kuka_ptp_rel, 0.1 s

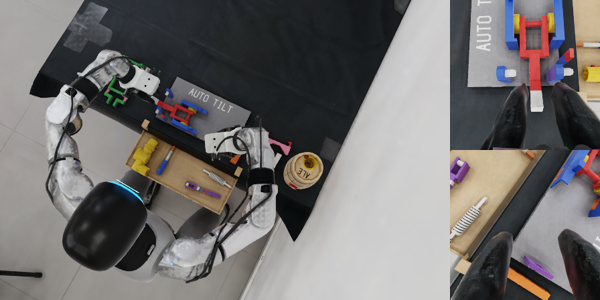R joints -74 -46 70 28 14 -16 70, 302 -55 78, -13 48 -87, 79 58 20, 39. L joints -64 57 -61 43 -30 -7 -73, 325 169 88, 3 -59 -81, -100 -5 0, 22. Camera 101 -177 1220, 16 9 -98, 49 -87 0

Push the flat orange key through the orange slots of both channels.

R: PTP_REL {A1 -0.30, A2 -0.79, A3 0.71, A4 -1.96, A5 -2.15, A6 -0.92, A7 -0.37}
R: GRIP(38.3)
L: GRIP(21.2)
